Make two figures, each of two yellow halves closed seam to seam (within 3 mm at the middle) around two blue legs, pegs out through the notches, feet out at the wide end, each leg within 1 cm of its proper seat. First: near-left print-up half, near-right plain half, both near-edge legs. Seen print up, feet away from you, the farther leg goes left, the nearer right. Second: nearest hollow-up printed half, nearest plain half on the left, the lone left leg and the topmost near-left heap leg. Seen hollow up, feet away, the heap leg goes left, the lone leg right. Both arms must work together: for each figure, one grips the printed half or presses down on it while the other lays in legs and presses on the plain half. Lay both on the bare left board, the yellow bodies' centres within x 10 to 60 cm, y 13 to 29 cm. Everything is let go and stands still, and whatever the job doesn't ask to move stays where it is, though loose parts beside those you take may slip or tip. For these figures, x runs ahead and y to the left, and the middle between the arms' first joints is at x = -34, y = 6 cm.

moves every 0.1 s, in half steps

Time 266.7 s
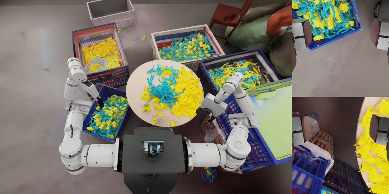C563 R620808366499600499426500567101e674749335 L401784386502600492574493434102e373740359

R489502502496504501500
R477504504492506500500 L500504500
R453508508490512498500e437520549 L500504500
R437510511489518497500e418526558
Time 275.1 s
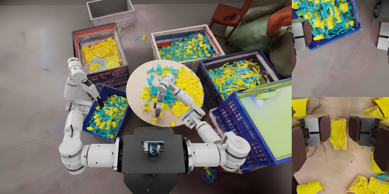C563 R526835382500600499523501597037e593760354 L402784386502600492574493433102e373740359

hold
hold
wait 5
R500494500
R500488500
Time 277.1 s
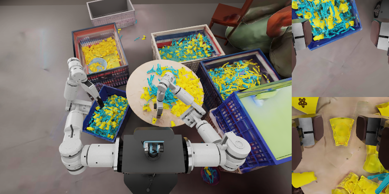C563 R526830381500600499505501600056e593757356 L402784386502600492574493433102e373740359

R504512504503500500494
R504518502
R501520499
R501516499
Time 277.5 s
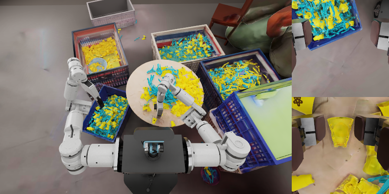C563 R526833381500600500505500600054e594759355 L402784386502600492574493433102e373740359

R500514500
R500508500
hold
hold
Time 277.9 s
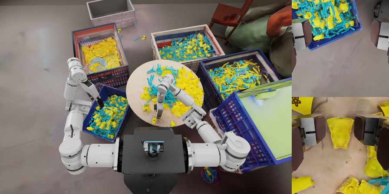C563 R526835381500600500505500600054e594760355 L402784386502600492574493433102e373740359

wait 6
R500506500
R500508500
R500506500
R500504500
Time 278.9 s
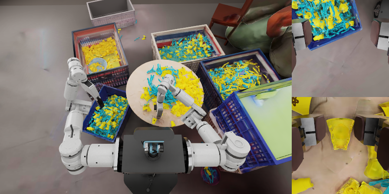C563 R526836381500600500505500600054e594760354 L402784386502600492574493433102e373740359

hold
R500502500
hold
R500502500
R500504500
R500504500
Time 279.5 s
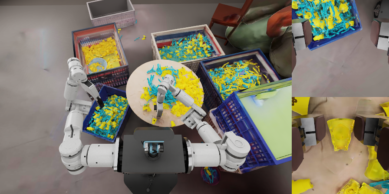C563 R526836381500600500505500600054e594761354 L402784386502600492574493433102e373740359

R500500500
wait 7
R500502500500500500494
R500502500500500500494
R500502500500500500490
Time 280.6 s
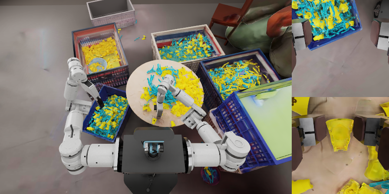C563 R526836381500600501505500600044e594761354 L402784386502600492574493433102e373740359

R500502500500500500489
R500502500500500500505
R500502500
R500502500
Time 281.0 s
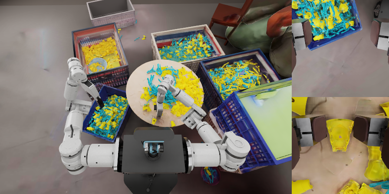C563 R526837381500600501505499600038e594761354 L402784386502600492574493433102e373740359

R500502500
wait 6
R500482500
R500462500
R497460503500502500500
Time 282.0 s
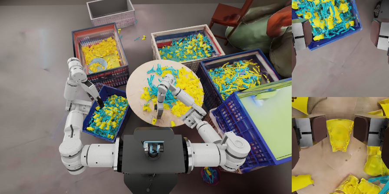C563 R527833381500600500505500600038e594759355 L402784386502600492574493433102e373740359

R496464504500506500500
R487476509497522506500
R475486514494536508500
R464492519491554511500
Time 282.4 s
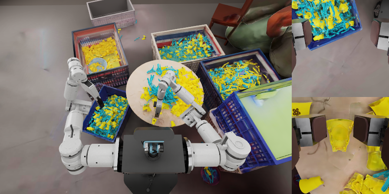C563 R523829383496600497526504596038e592757356 L402784386502600492574493433102e373740359

R453490526489568512500
R452492527489572512500
R451492526489572515500
R451492526489572515500
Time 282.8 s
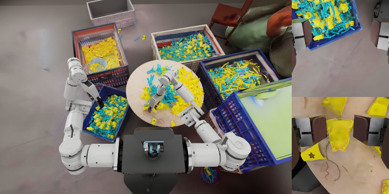C563 R514827389485599496567513573038e590756356 L402784386502600492574493433102e373740359

R452492527488574514500
R451492526488572514500e503506497
R451494526488572514500e506508497
R453498526485572511500
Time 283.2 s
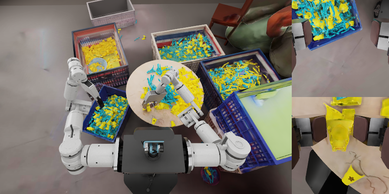C563 R503825395474596498593526525038e589758355 L402784386502600492574493433102e373740359

R453500526481570509500
R449498524478568509500
R448498526474568507500
R448500526474568507500e482468510
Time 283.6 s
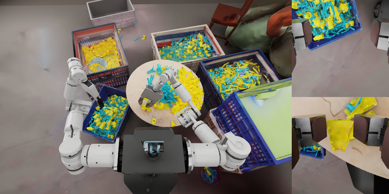C563 R492826401466594498588531463038e584756354 L402784386502600492574493433102e373740359

R451498526474568507500e488468511
R457504530473568506500
R452506527473568506500
R452508524476566506500
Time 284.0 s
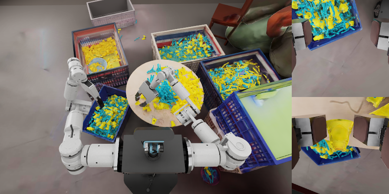C563 R483826407461592498559523423038e581751356 L402784386502600492574493433102e373740359

R459514526477564504500
R469520520481546503500
R481524515489530502500
R491524508493518501500
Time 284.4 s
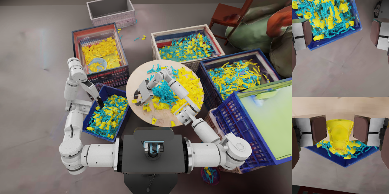C563 R476830412458591501526513404038e580747357 L402784386502600492574493433102e373740359

R497524500497506500500
R503522500
R500518500
R500512500
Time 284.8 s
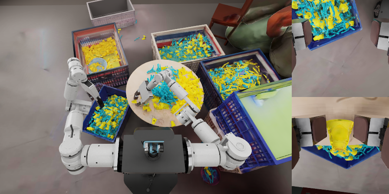C563 R476834412458591501524512404038e580748356 L402784386502600492574493433102e373740359

R500510500
R500504500500500500522
R500502500500500500522
R500500500500500500510
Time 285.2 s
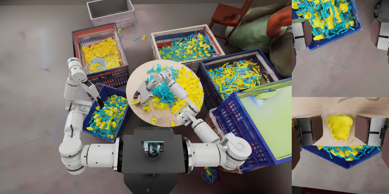C563 R475834412458591501524512404052e580748356 L402784386502600492574493433102e373740359

Re508492506
R504496499e512492508
R500500500
R500500500500500500500
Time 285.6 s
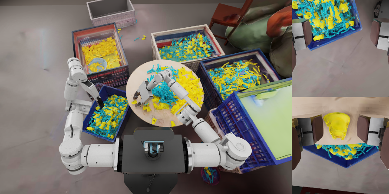C563 R475834411458591500524511404058e581747357 L402784386502600492574493433102e373740359

R496496496
hold
hold
hold
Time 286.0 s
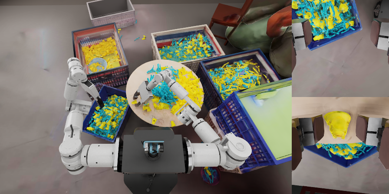C563 R475833411457590500524512404058e581747357 L402784386502600492574493433102e373740359

hold
hold
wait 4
R503488500
R504474502
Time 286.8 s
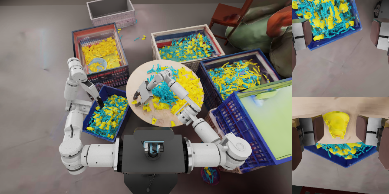C563 R475833411457590500524511404058e581747357 L402784386502600492574493433102e373740359

R508472500
R511474501
R524472497500496500527
R534470490499490499527
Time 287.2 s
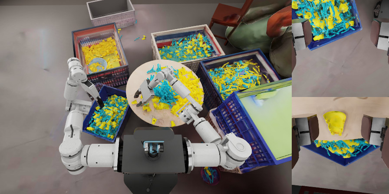C563 R479827410458591498526511404080e584746359 L402784386502600492574493433102e373740359

R549476474502476496519
R560480456500464494509e512504505
R572490448499454493500
R570496440499448493500
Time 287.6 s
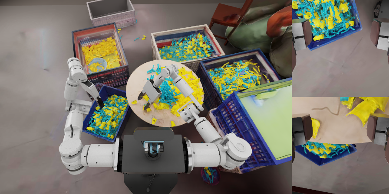C563 R493824401464593488554510416094e587747359 L402784386502600492574493433102e373740359

R570498437498448491500
R571500436498448491500
R567498434499448493506
R570498437499448493506
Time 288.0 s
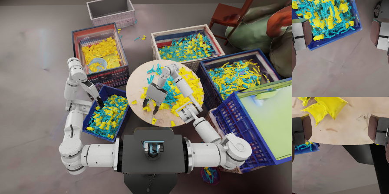C563 R509824387478594475583505444099e585748359 L402784386502600492574493433102e373740359

R565502447499454493500
R558502453499460493500
R543502464500470494500
R531500475500480494500
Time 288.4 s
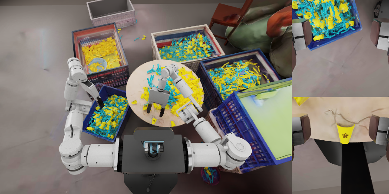C563 R519824378489595471595501468101e586749358 L402784386502600492574493433102e373740359

R516500488500490497500e508494503
R503500497e510494505
R504502502
hold
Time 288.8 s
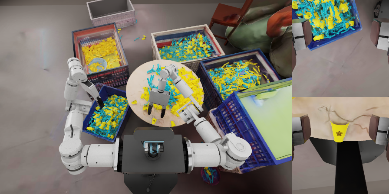C563 R521824376491595470596500471101e587749358 L402784386502600492574493433102e373740359

hold
R495510483500504500476
R489520464500508500476
R488528460500508500485
R489530464499508501480
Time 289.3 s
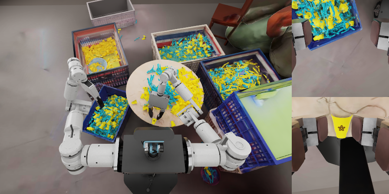C563 R518827370489595471594500466053e588755356 L402784386502600492574493433102e373740359

R494534478499504501508
R498536491
R500530497e514506501
R501524499e515502502
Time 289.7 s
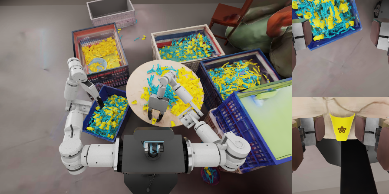C563 R518834368488595471594501465058e589759354 L402784386502600492574493433102e373740359

R506516500
R503506500
R500504500500500500490
R500504500500500500490
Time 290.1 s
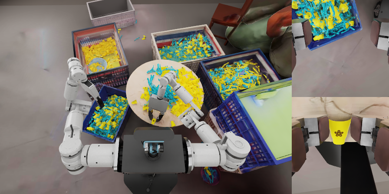C563 R518835368488595471593501465046e590759354 L402784386502600492574493433102e373740359

R500504500500500500494
R500504500500500500491
R501504499500500500492e511492506
R500504500500500500492e511492506
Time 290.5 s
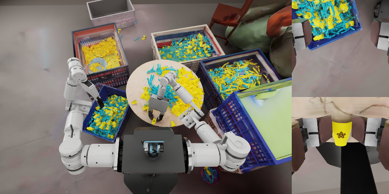C563 R518836368488595471594501465031e591759354 L402784386502600492574493433102e373740359

R500500500500500500507
R500500500
R497502500
hold
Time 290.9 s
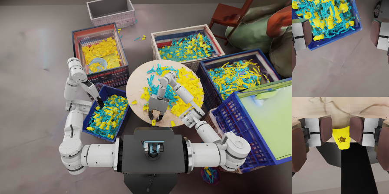C563 R518836368488595470593500464031e592759355 L402784386502600492574493433102e373740359

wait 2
R500496500
R499492501
R500490500500500500515
R500488500501500501515
R500490500501500501517
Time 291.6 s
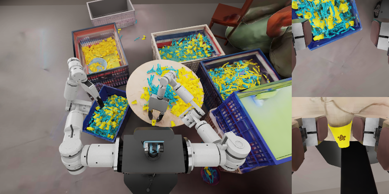C563 R518834368488595471593501464050e591758355 L402784386502600492574493433102e373740359

R500492500500500500512
R497496494500492500500
R496500490500486500500
R495500486500486500500e493484507
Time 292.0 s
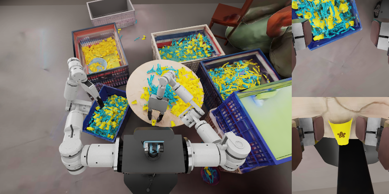C563 R517833368489595470595501469058e591757355 L402784386502600492574493433102e373740359

R497500484500486500500e494484505
R499502490501484499500
R498502489501484499500
R498500491500492500500
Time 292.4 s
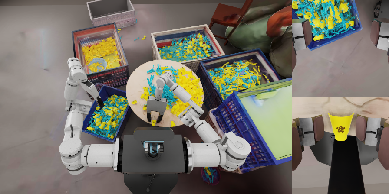C563 R517834364493595470598501480059e589755356 L402784386502600492574493433102e373740359

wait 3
R500502500
R500506500
R501508499
R501508499
R501508501
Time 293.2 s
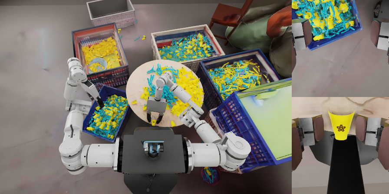C563 R516834364493595470598501481059e589755356 L402784386502600492574493433102e373740359

R500506500
R500506500
R500504500
R500504500
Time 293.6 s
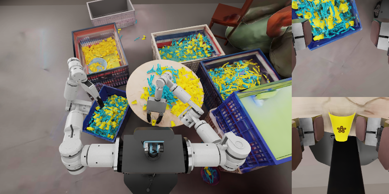C563 R516835364493595470598501481059e589756356 L402784386502600492574493433102e373740359

hold
Re504492504
R500500500e504492504
R506500503
hold
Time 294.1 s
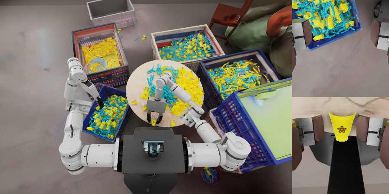C563 R516835364493595470598502481058e589755356 L402784386502600492574493433102e373740359

hold
hold
R499498499
R499496499
hold
hold
hold
hold
hold
R501500501
R503502503
R501504501
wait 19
R501498501
R501496504
R500498503500500500493
R500500500500500500492
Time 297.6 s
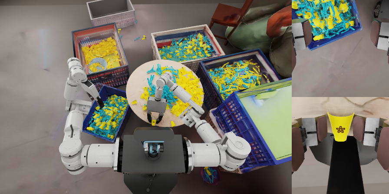C563 R517835364493595469598501481050e590755356 L402784386502600492574493433102e373740359

R500502500500500500495
R500502500500500500493
R500502500500500500492
R500502500500500500495
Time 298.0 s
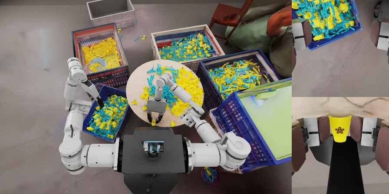C563 R517835364493595469598501481039e590755356 L402784386502600492574493433102e373740359

R500502500
R500504500500500500494
R500504500500500500495
hold
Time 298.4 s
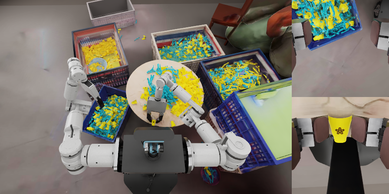C563 R516835364493595470598501481031e590755356 L402784386502600492574493433102e373740359

hold
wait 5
R499498501
R500498503
R501496504
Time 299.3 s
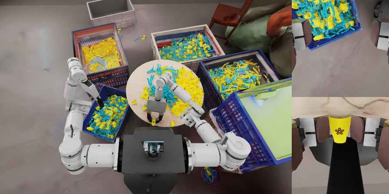C563 R517835364493595469598501481033e590755356 L402784386502600492574493433102e373740359

R501494504
R501490504
R501488507
R502486509
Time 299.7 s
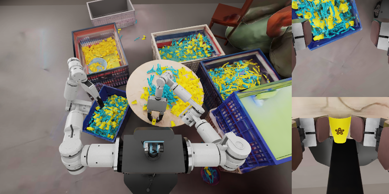C563 R518834366493595470598501481033e590754357 L402784386502600492574493433102e373740359

R502484509
R500490506
R500496503
hold
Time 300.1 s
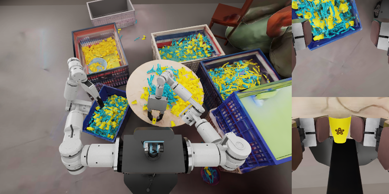C563 R518833367493595470598501480033e590752357 L402784386502600492574493433102e373740359

hold
R499492501
R500484503
R500476506503498503500 Le462478491
R501470507505494506500 Le451472488
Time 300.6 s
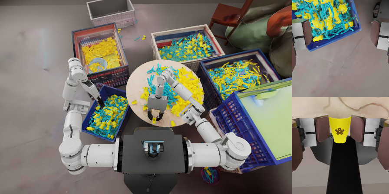C563 R518830367493595470598501481033e589751358 L403784386503600492574492433102e370739358

R500474503518482516500 L504504496503502497500
R504482502528474526500 L527510491505504490500
R507490496534466531500 L549518486501508483500e464510478
R510496493536462534500 L564524485498510477500e460514474
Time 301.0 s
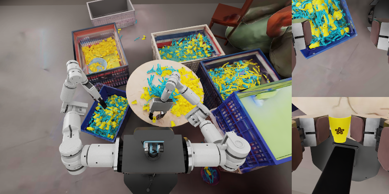C563 R518824368478597488597523507033e605761355 L409786385511599494571488430102e366742355

R512498495529460533500 L573528480497512473500
R513498494521456532500 L585532475496516469500
R512498495515454535500e585558448 L592534474495518464500
R513500496511454536500e578554443 L595534474496520463500
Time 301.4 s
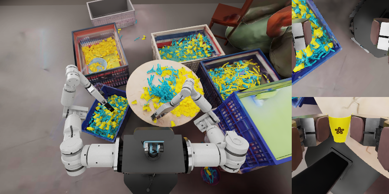C563 R519824367459591492583540539033e622773347 L424792382529595490559474424102e365750351

R510500496511458542500 L593534472498520462500
R510500496513462545500 L595534474499520460500
R513502496517470546500 L595532474502520458500
R511502498522476548500 L595532474505518455500
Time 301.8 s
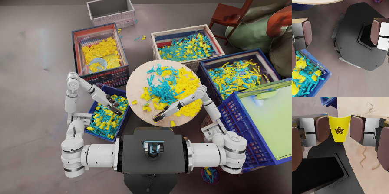C563 R520822366431571487545556570033e639785328 L445800377557581485533460414102e369769340

R512504495529482547500 L593532472508516452500
R510504493533486546500 L595532471511516452500
R512504492540488542500 L596530472515512451500
R509502492546490539500 L598528474517508450500
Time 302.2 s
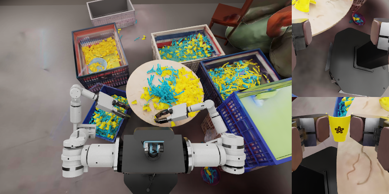C563 R521821365412548494517541589033e646796302 L464807372580558485509463407102e376787322

R509502489546490534500 L595528474519504453500
R509500489547488528500 L596526475524502454500
R507500493541482525500 L596528475522498459500
R506500497536476524500 L596526475523494463500
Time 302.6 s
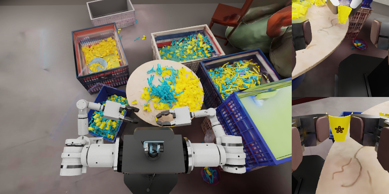C563 R523822363405530496499511599033e644800289 L484814367594533493500480402102e391801300

R503508500525482515500 L596524475523492469500
R501516501512488508500 L595522477521490473500e580522404
R500520500506492503500 L586516482518490481500e571512417
R500522503 L577512487515490489500
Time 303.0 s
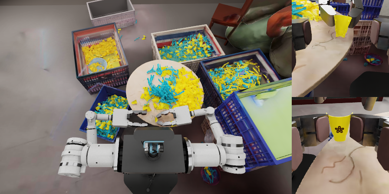C563 R524825363404525491491501600033e642800293 L501821363598519504505495400102e409806281

R500516500 L559504490513492494500
R500512500 L543498494509492498500
R500506500 L524492500504494499500
L514480512e528496507
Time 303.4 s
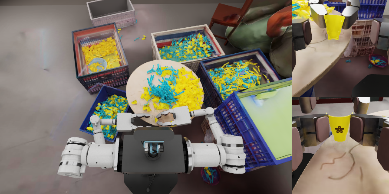C563 R524827363404525491491501600033e641800294 L508824359598517508508498400102e429804276

L509474522504496499500e452510495
L502486517e421518487
L501486516e420520486
L500494506e441514488
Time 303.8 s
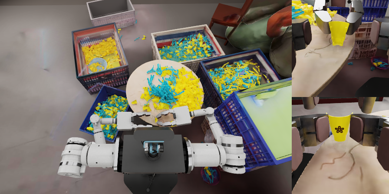C563 R524827363404525491491501600033e641800294 L508822361598516508509499400102e429803277

L501494504e445512487
L500496503e444512486
L501496501e444512486
Le447512486
